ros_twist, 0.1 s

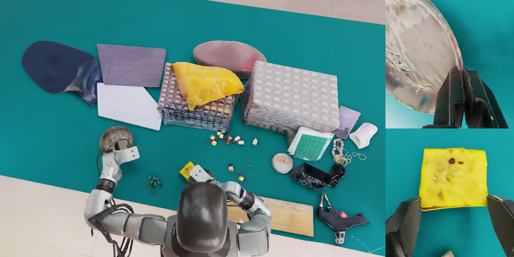R 209 31 46, 42 53 -74, 78 -62 0, 58. L 264 362 42, 33 13 -93, -87 -35 -35, 2. Camera 32 39 1017, 37 2 -93, 9 -100 1

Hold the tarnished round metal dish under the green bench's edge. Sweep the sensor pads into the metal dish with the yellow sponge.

right_twist: {linear: {x: 0.000, y: 0.000, z: 0.000}, angular: {x: 0.00, y: 0.00, z: 0.00}}
right_gripper: {position: 0.050}
left_twist: {linear: {x: 0.001, y: -0.005, z: -0.006}, angular: {x: 0.00, y: 0.00, z: 0.00}}
left_gripper: {position: 0.000}
